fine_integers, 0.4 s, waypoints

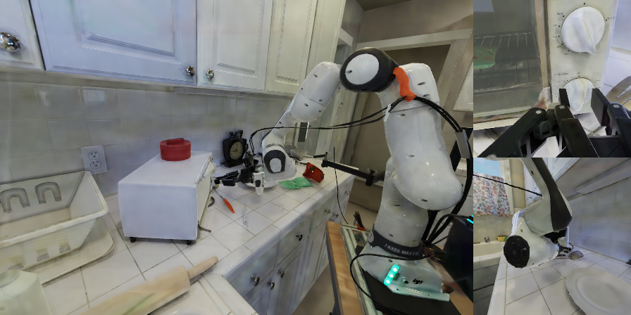R 650 -105 77, 94 19 -27, 19 -98 -4, 30. Camera 326 628 448, 30 -90 -30, -94 -33 6
65003,-10481,7688,-23874,-1905,-17954,3025

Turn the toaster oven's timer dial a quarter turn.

66037,-10784,6766,-24108,-1380,-17797,18
